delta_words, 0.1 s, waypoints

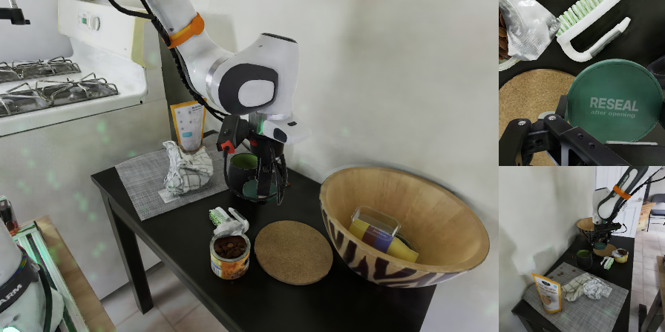R 48 411 522, -3 100 -1, 6 2 100, 86. Camera 513, 3 54 84, 100 -5 0

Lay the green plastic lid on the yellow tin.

R left 26 up 13 near 37 tipaway 1 tipright 2 close 41
